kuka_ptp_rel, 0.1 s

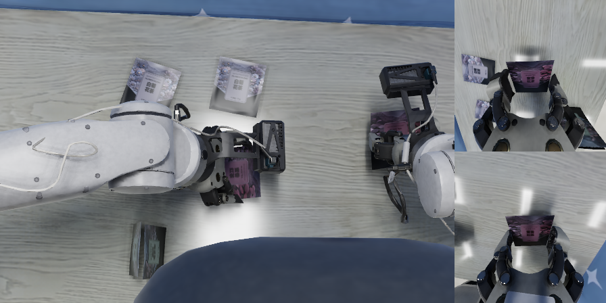R joints 26 -58 -71 -112 55 25 -13, 385 -218 62, 40 11 -91, 17 -98 -4, 74. L joints 19 -54 12 -101 35 -12 -38, 318 25 61, 4 -46 -89, -100 -8 0, 74. Camera 184 30 1030, 17 1 -99, 5 -100 0

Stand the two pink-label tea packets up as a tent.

R: PTP_REL {A1 -0.12, A2 0.16, A3 -2.12, A4 -2.05, A5 -4.83, A6 -0.86, A7 -3.71}
R: GRIP(64.5)
L: PTP_REL {A1 1.49, A2 1.54, A3 -0.81, A4 0.08, A5 2.08, A6 -1.66, A7 4.36}
L: GRIP(63.4)
